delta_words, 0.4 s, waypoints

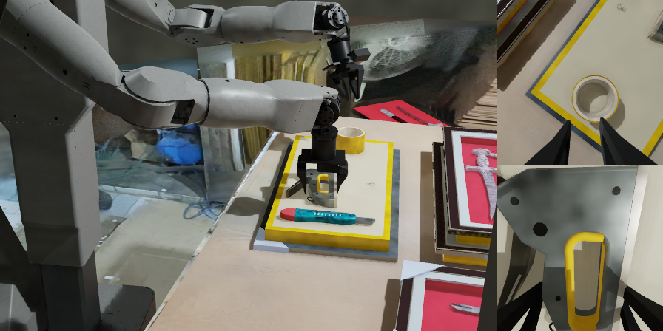R 173 833 1651, -1 100 6, 100 1 -9, 71. L 276 708 1953, 23 85 -47, -91 1 -42, 29. Base. Camera 892, 0 42 91, 100 0 0

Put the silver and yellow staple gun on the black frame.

R right 5 up 5 near 1 tipright 1 open 15 L right 0 open 1
